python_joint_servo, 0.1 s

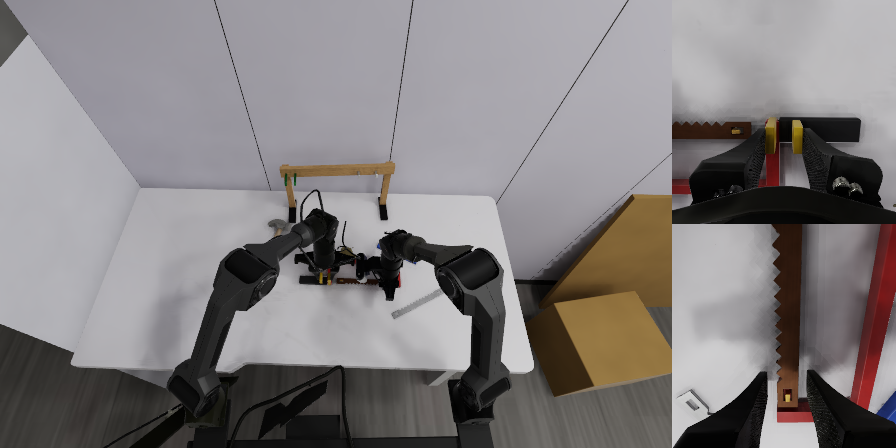R joints 28 115 -65 -2 41 -58, 307 -140 18, 0 0 -100, 100 -6 0, 32. L joints -38 132 -98 -5 68 -31, 322 35 39, -19 1 -98, 6 100 0, 32. Camera -120 3 1015, 53 0 -85, -1 -100 -1
right.servo_j([0.487, 2.015, -1.131, -0.041, 0.721, -1.012])
right.gripper.move(0.032)
left.servo_j([-0.665, 2.303, -1.718, -0.096, 1.186, -0.542])
left.gripper.move(0.032)

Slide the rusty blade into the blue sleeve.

right.gripper.move(0.034)
left.servo_j([-0.663, 2.315, -1.718, -0.098, 1.186, -0.540])
left.gripper.move(0.024)
